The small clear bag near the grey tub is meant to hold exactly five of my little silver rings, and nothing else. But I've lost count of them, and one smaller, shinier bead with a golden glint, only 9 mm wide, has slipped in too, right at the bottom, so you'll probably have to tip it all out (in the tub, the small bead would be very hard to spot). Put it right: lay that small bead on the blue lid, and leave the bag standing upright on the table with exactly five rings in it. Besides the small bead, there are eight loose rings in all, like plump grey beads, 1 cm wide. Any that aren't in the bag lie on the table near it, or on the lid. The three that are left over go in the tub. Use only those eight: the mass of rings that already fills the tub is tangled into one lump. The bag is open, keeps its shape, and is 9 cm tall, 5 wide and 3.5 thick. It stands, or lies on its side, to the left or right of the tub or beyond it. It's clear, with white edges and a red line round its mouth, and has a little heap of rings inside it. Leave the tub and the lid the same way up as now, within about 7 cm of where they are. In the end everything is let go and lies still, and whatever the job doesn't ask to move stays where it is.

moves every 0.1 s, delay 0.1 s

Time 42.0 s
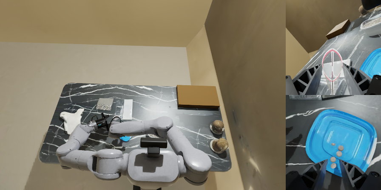C557 R461819366504597523598500482020e534735346 L452803396586517549534551421033e402737308

hold
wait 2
R500505501
R499510502
R500511501
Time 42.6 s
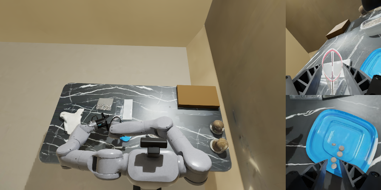C557 R461820366504597523598500482020e534736345 L452803396586517549534551421033e402737308

R499509499
R499505499
R500502498
hold
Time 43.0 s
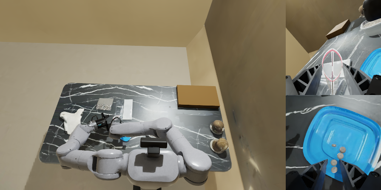C557 R461822366504597523598500482020e533737344 L452803396586517549534551421033e402737308

hold
hold
hold
R500501500501500499485
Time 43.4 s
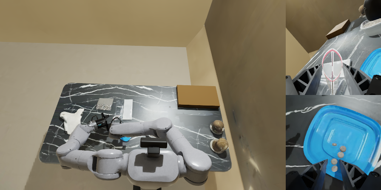C557 R461822366504597523598500482020e533737344 L452803396586517549534551421033e402737308

R500501500501500499485
R499500499500500500494
hold
hold
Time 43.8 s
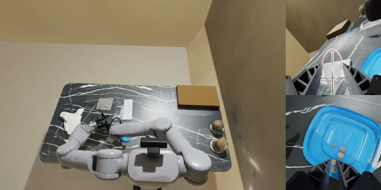C557 R461823366505597524598500482009e533737344 L452803396586517549534551421033e402737308

hold
R500486500501498500492
R500472500501497500492
R498456506504493501492
R497448510506489502492
